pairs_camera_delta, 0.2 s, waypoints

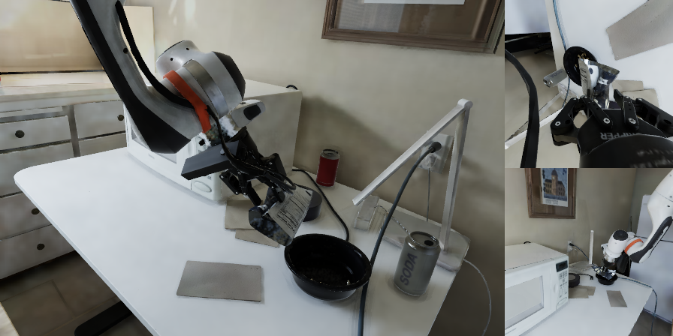R 35 67 685, 50 78 38, -78 22 58, 59. Camera 479, 7 -92 -39

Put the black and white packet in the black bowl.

position x=+35 y=+10 z=+0 rotation rx=+1.9 ry=-5.3 rz=-1.3 grip=-39
